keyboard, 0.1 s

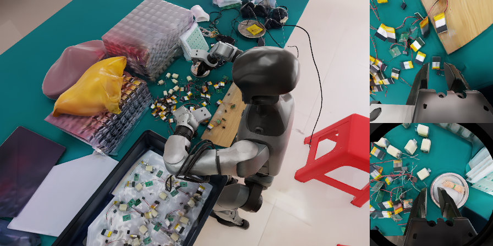R 66 833 764, -48 87 9, 18 0 98, 21. L 33 833 446, 25 96 14, 51 0 -86, 28. Camera 867, 0 86 51, 100 0 0

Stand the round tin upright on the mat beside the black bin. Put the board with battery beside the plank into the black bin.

R> d1 f3 x1 L> f3 x1
